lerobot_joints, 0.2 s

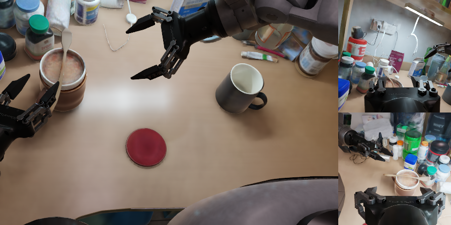R joints 19 52 -69 101 63 -25 -33, 418 97 225, -3 76 -65, 100 4 0, 102. L joints -58 60 126 -123 -50 3 27, 374 253 189, 88 -46 -15, -40 -86 31, 60. Camera -3 212 828, 43 -26 -86, -10 -96 25
{"right_j1.pos": 19.5, "right_j2.pos": 52.4, "right_j3.pos": -68.9, "right_j4.pos": 101.2, "right_j5.pos": 62.9, "right_j6.pos": -24.9, "right_j7.pos": -32.7, "right_grip.pos": 100, "left_j1.pos": -58.3, "left_j2.pos": 60.3, "left_j3.pos": 125.6, "left_j4.pos": -123.3, "left_j5.pos": -49.6, "left_j6.pos": 3.4, "left_j7.pos": 26.5, "left_grip.pos": 58}

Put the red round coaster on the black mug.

{"right_j1.pos": 19.5, "right_j2.pos": 52.4, "right_j3.pos": -68.9, "right_j4.pos": 101.2, "right_j5.pos": 62.9, "right_j6.pos": -24.9, "right_j7.pos": -32.7, "right_grip.pos": 100, "left_j1.pos": -57.8, "left_j2.pos": 59.9, "left_j3.pos": 124.2, "left_j4.pos": -124.0, "left_j5.pos": -50.3, "left_j6.pos": 4.0, "left_j7.pos": 26.9, "left_grip.pos": 58}
